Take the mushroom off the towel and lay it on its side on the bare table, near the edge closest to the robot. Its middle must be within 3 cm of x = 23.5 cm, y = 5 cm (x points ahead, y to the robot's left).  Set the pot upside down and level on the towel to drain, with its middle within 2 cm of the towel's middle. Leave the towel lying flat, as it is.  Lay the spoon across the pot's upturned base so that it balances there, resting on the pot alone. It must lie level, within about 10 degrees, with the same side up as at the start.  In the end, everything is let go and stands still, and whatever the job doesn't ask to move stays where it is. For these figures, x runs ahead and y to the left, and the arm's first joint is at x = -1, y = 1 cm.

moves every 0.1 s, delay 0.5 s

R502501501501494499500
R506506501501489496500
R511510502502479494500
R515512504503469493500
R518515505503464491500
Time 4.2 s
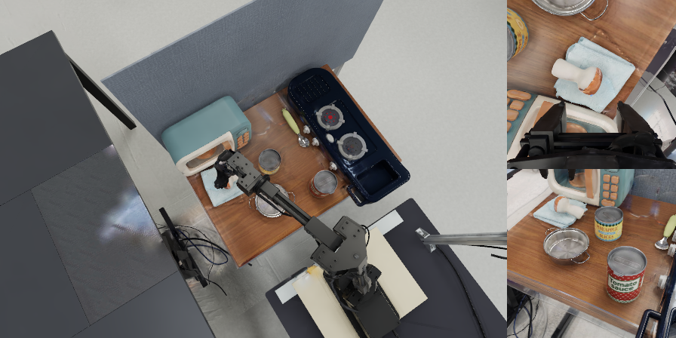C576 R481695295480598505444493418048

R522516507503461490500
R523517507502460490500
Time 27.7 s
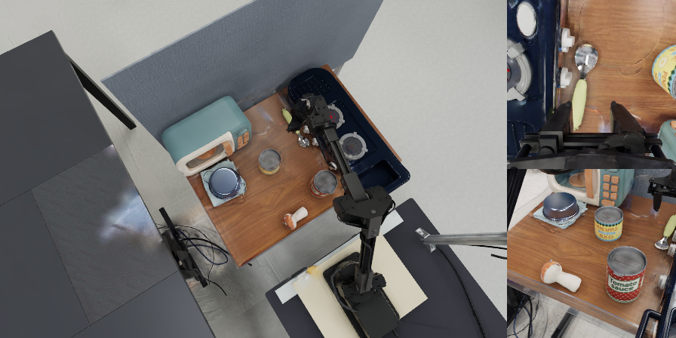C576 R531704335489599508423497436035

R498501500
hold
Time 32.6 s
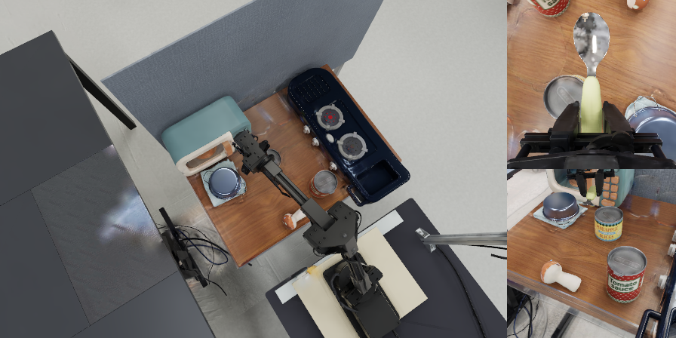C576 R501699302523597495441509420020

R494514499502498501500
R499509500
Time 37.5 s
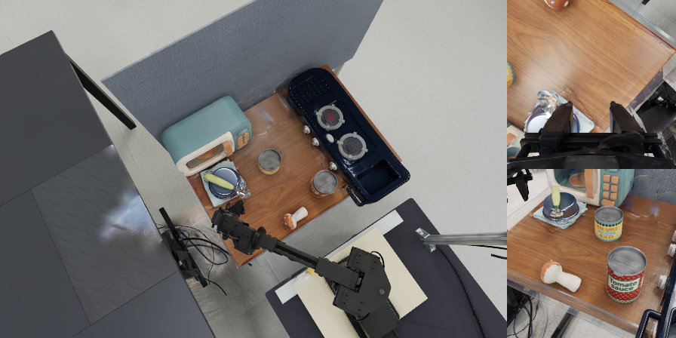C576 R489697266506599513460515410034

done
